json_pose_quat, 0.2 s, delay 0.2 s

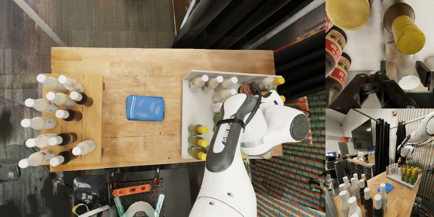R 528 -389 187, 26 -1 -97, 5 100 1, 44. Camera 452 7 912, 8 -14 -99, -2 -99 14
{"arm": {"position": [0.528, -0.389, 0.187], "rotation": [0.129, 0.025, 0.991, -0.001], "gripper": 0.044}}

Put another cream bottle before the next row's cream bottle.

{"arm": {"position": [0.526, -0.389, 0.215], "rotation": [0.131, 0.025, 0.991, -0.004], "gripper": 0.052}}
